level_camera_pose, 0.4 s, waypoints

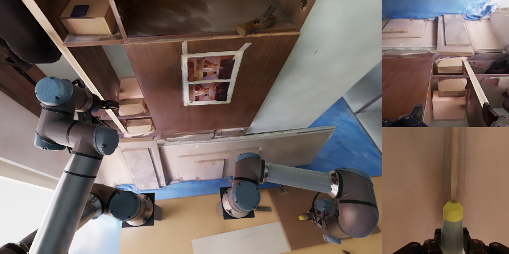R 816 1423 65, -25 97 -4, 16 0 -99, 32. L -382 621 452, -5 88 47, -100 -2 -6, 87. Camera 1489, -1 87 49, 100 2 0
R704856266475597496516500401032 L404655363495588547400498494087

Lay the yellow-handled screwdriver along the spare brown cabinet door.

R704859267474597496516500401000
